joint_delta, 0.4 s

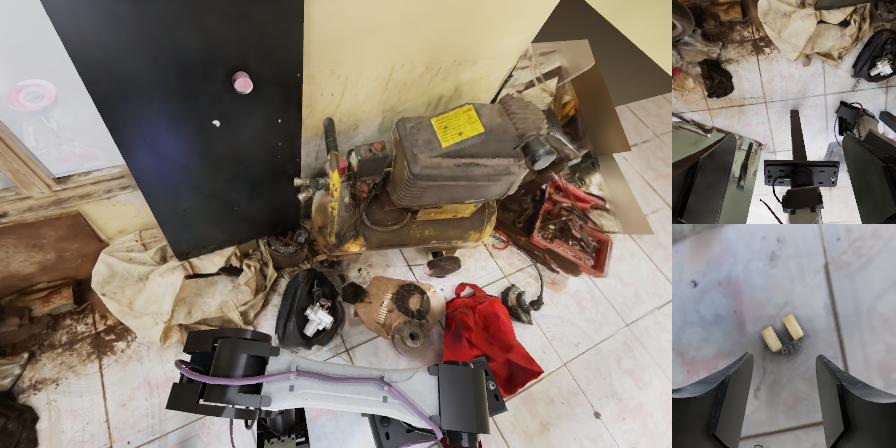R joints 69 183 73 5 -40 -111, -3 -3 96, -67 5 -74, 9 100 -2, 51. L joints 11 86 111 -87 5 9, 281 277 768, 47 1 -88, 2 -100 0, 87. Camera 54 -5 1014, 42 -25 -87, -26 -95 14

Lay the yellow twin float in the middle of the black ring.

R522552546494477488501
